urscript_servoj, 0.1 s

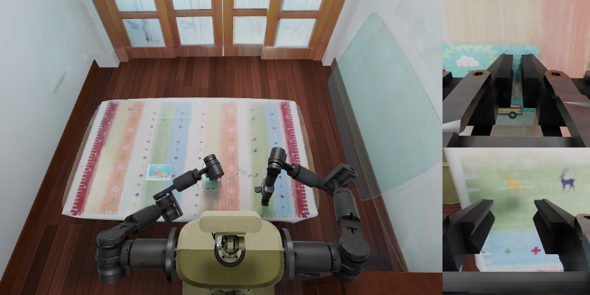R joints -27 77 28 -98 65 113 -14, 330 -182 88, 0 0 -100, 100 -6 0, 41. L joints -127 -109 150 -73 -15 102 -63, 474 85 21, 18 -1 -98, -1 -100 1, 8. Camera -114 6 1331, 52 3 -86, 2 -100 -2
servoj([-0.4674, 1.3439, 0.4898, -1.7040, 1.1342, 1.9674, -0.2397]) # right
rq_move(122) # right
servoj([-2.2188, -1.9008, 2.6125, -1.2791, -0.2598, 1.7771, -1.0954]) # left
rq_move(228) # left

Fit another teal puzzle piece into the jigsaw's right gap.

rq_move(116) # right
rq_move(163) # left
